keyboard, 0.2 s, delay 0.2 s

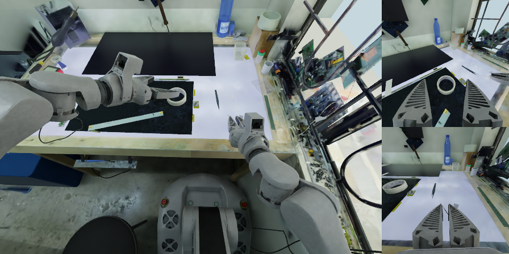R 176 532 337, -3 54 84, 100 0 4, 18. L -103 424 419, 49 59 65, 80 0 -60, 119. Camera 551, 0 87 49, 100 1 0

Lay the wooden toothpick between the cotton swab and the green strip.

R> f1 z2
